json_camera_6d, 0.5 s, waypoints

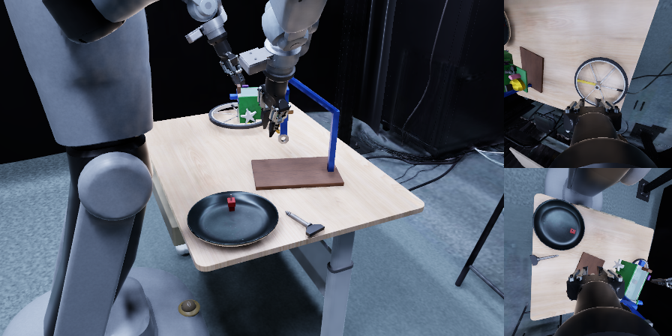R 40 -94 1071, -10 64 76, -47 -71 53, 29. L -33 -276 1500, 44 84 33, -42 -14 90, 33. Camera 628, -1 -87 -49
{"right": {"position": [0.040, -0.094, 1.071], "rotation": [-0.875, 0.310, -0.371, -0.474, -0.705, 0.527], "gripper": 0.029}, "left": {"position": [-0.033, -0.276, 1.500], "rotation": [-0.798, 0.530, -0.288, -0.417, -0.138, 0.899], "gripper": 0.033}}

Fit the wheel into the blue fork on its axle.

{"right": {"position": [0.075, -0.022, 1.040], "rotation": [-0.985, -0.137, -0.106, 0.029, -0.738, 0.675], "gripper": 0.030}, "left": {"position": [-0.078, -0.274, 1.622], "rotation": [-0.860, 0.478, 0.178, -0.093, -0.489, 0.867], "gripper": 0.033}}
